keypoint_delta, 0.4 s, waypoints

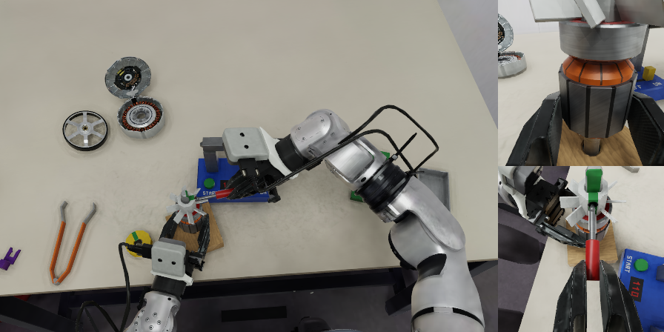R -26 547 270, -76 60 -23, -27 2 96, 10. L -95 616 255, 24 0 97, 97 2 -24, 44. Camera 687, 0 87 50, 100 0 0

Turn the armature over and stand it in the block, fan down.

R478497494497499512503499491 L500499500456499511542501490
